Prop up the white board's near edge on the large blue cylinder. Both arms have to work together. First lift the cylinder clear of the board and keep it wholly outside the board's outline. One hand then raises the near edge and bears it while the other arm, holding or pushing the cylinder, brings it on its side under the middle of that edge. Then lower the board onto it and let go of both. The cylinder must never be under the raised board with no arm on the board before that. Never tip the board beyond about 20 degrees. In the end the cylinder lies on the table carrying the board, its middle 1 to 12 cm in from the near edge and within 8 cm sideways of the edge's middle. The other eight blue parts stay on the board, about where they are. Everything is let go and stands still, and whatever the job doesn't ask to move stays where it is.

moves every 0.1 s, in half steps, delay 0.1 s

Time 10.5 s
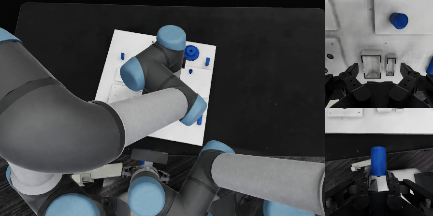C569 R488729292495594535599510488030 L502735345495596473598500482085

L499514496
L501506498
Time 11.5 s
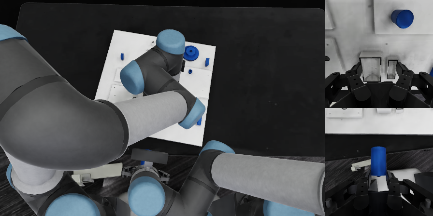C569 R488729292495594535599510488030 L502737343495596473598501482069

L500500500
hold
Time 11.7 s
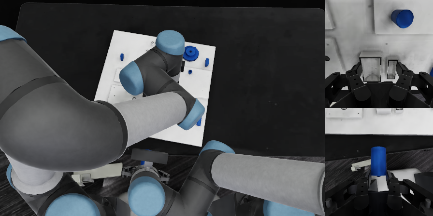C569 R488729292495594535599510488030 L502737343495596473598501482069

L501498502
L503498503
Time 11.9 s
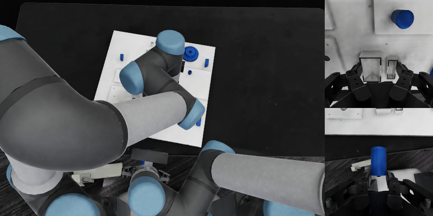C569 R488729292495594535599510488030 L501737343494596472598501483069

L503498503
L501494502
L501490502
L503480505496500499490
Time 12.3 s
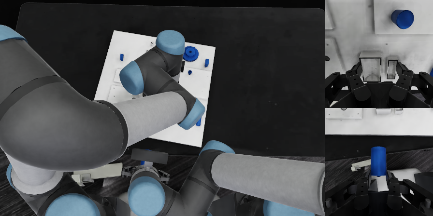C569 R488729292495594535599510488030 L501737343494596472598501483069

L503470505492500500490
L504460507487500501490
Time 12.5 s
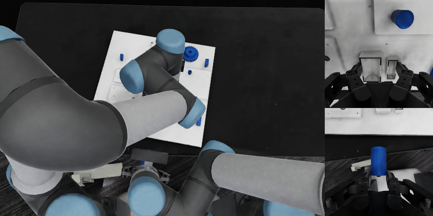C569 R488729292495594535599510488030 L501736343494595471598501482069

L504456507487500501490
L504454509487500501490
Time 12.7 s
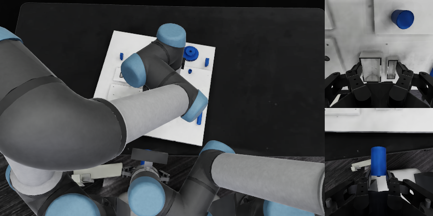C569 R488729292495594535599510488030 L501733343493594466598501482069

L503454511487500501490
L503458511487500501490
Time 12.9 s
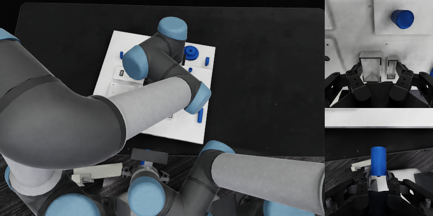C569 R488729292495594535599510488030 L501729343493592462598501482069

L503462511489500501490
L502474509492500500490
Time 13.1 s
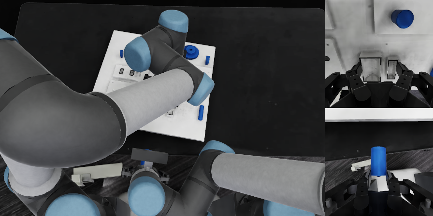C569 R488729292495594535599510488030 L502726344492590458598501482069

L502480507
L503490505
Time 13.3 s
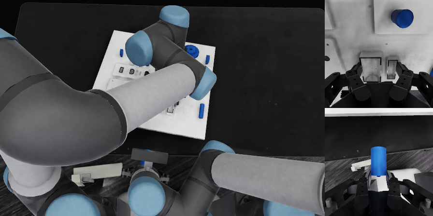C569 R488729292495594535599510488030 L502724345492589456598500482069

L503492505
L503494505
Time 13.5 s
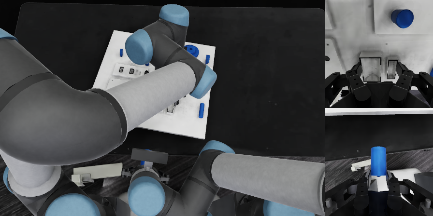C569 R488729292495594535599510488030 L502724345492589455598500482069

L503494503
L503494503
L503494503
L501496502
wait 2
R495504532
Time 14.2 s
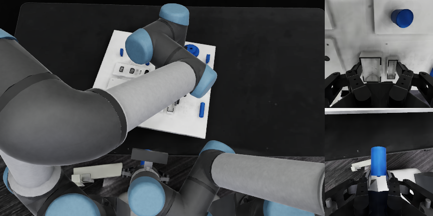C569 R488729292495594535599510488030 L502723345492589455598500482069

R486520606504502493490
R485538675506506487490
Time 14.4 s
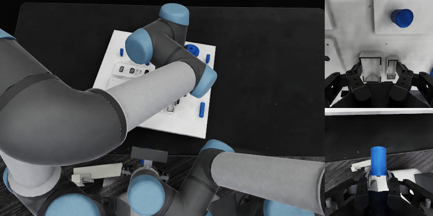C569 R488729296496594535599509488030 L502723345492589456598500482069

R494540665506506487490
R504522588502504494490
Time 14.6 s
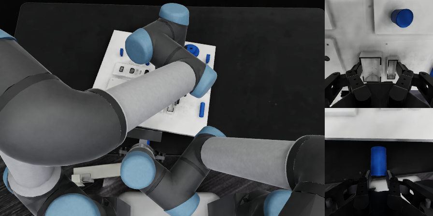C569 R486733312501593537599505486030 L502723345492589456598500482069

R504506524
hold
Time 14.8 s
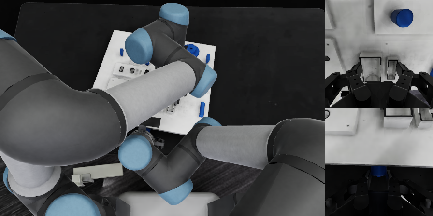C569 R486735319502593537599503485030 L502723345492589456598500482069

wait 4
R502504509
R502508515
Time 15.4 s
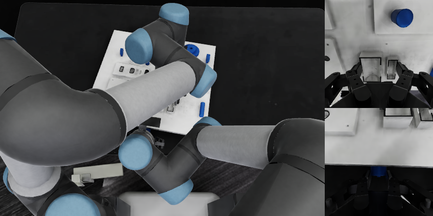C569 R487735319502593537599504485030 L502723345492589456598500482069

R502510513
R500508506
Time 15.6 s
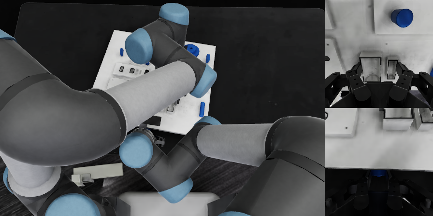C569 R487736321502593537599504485030 L502723345492589456598500482069

R500504500
hold
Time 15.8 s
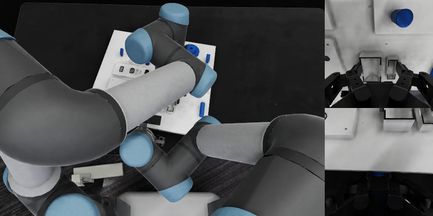C569 R487736321502593537599504485030 L502723345492589456598500482069

R500500500500500500516
R500500500500500500516
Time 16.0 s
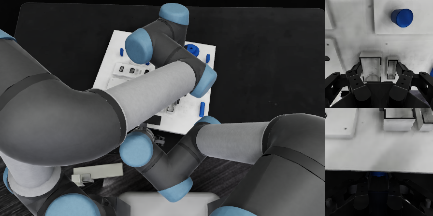C569 R487736321502593537599504485030 L502723345492589456598500482069

R500500500500500500516
R500500500500500500511
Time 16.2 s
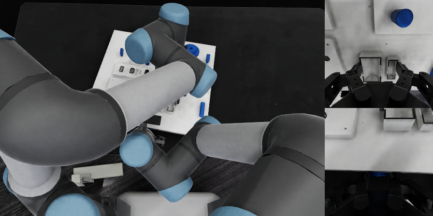C569 R487736321502593537599504485041 L502723345492589456598500482069

hold
hold
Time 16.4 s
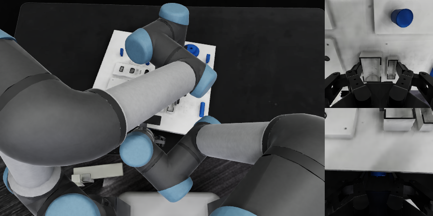C569 R487736321502593537599504485046 L502723345492589456598500482069

R497486482
R494472463
R495444451503498503539
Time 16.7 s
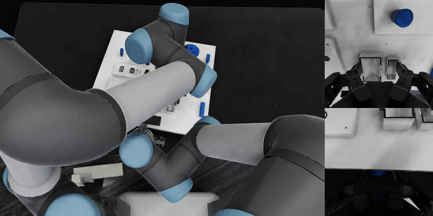C569 R486735319502593537599504485046 L502723345492589456598500482069

R501428452505494506539
R502446471505496506538
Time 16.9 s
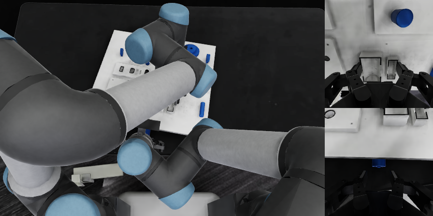C569 R486730315501592538599505486053 L502723345492589456598500482069

R501478488501498502527
R501500498500500500515
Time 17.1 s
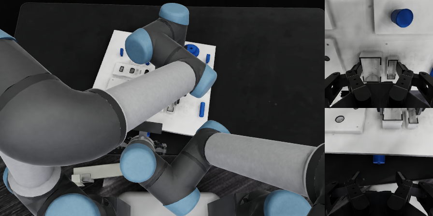C569 R486725313499592539599507487076 L502723345492589456598500482069

hold
hold
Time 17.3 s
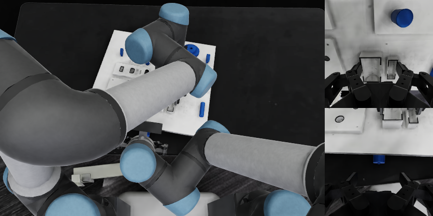C569 R486725313499592539599507487085 L502723345492589456598500482069

hold
L501506498
L499512498504500499490
L499518496506500500490
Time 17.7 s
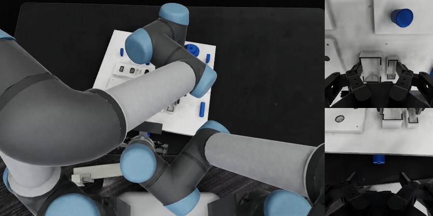C569 R486725313499592539599507487085 L502723345493590456598500482069

L498522493508500500490
L498524491506500500490
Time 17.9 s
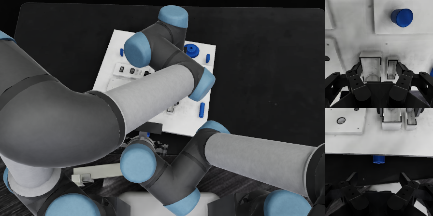C569 R486725313499592539599507487085 L502725345493591459598500482069

L498524491506500500490
L498520493506500500490
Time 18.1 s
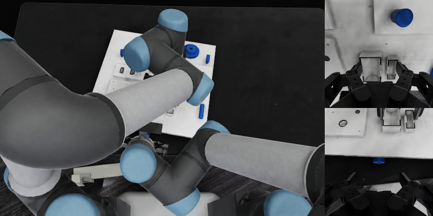C569 R486725313499592539599507487085 L502727345493592461598500482069

L498518493
L498514493504500499490
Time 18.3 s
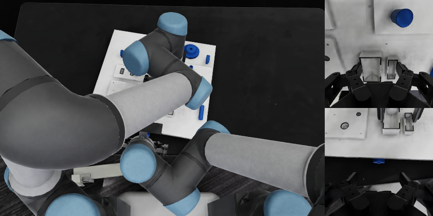C569 R486725313499592539599507487085 L502728345494593463598500482069

L500512494
L498510493
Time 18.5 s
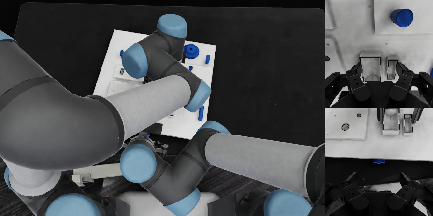C569 R486725313499592539599507487085 L502729344494593464598499483069

L497508495
L497508495501500502490
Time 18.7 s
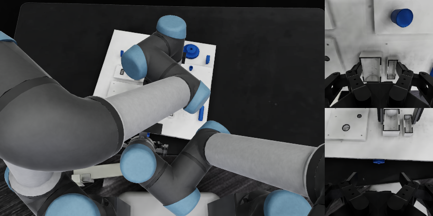C569 R486725313499592539599507487085 L502729344495593465598499483069

L497508495
L497508495499500502516
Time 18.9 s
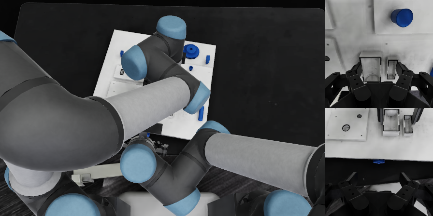C569 R486725313499592539599507487085 L502730344494594465598500483069

L497504495498500499516
L499504496500500500516
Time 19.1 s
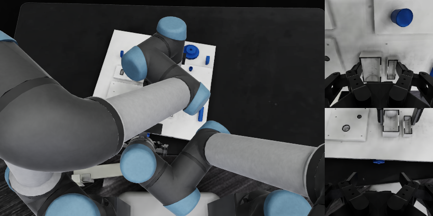C569 R486725313499592539599507487085 L502730344494594465598500482071

L499502498500500500512
hold
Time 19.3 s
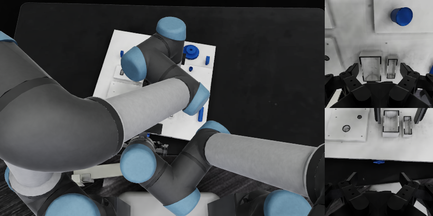C569 R486725313499592539599507487085 L502730344494594465598499483085

L498498499
L501474511
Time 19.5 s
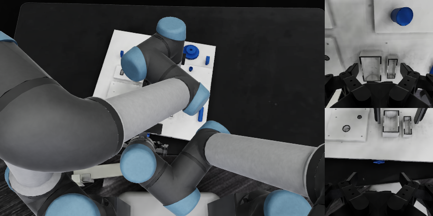C569 R486725313499592539599507487085 L502730344494594465598499482085

L503448520
L506418531
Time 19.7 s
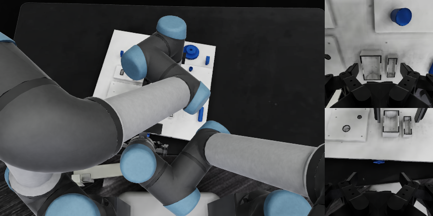C569 R486725313499592539599507487085 L502728345494593465598500482085

L505406535
L503434526
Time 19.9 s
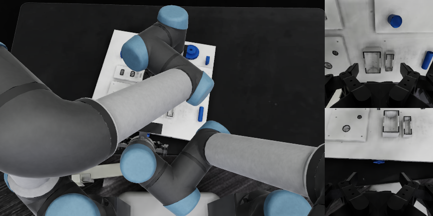C569 R486725313499592539599507487085 L503720347494593465598500483085

L501472513
hold
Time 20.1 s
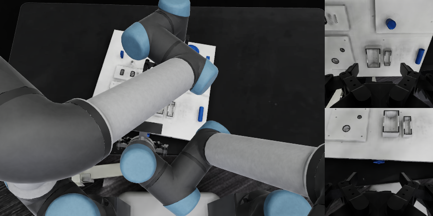C569 R486725313499592539599507487085 L503714350494593465598499483085

hold
hold
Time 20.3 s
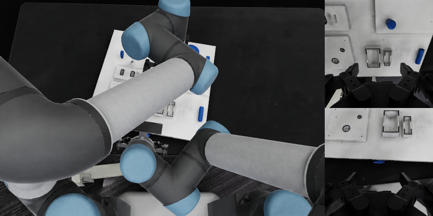C569 R486725313499592539599507487085 L503714350494593465598499483085

hold
hold
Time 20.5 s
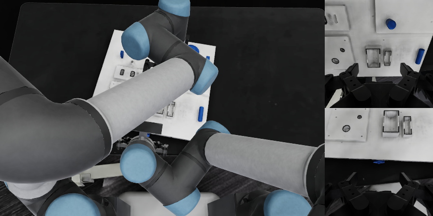C569 R486725313499592539599507487085 L503714350494593465598499482085

hold
hold
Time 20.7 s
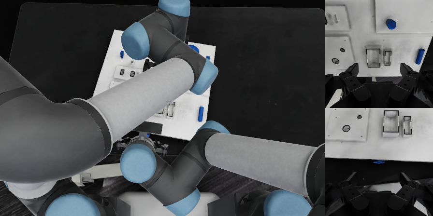C569 R486725313499592539599507487085 L503714350494593465598500482085

hold
hold
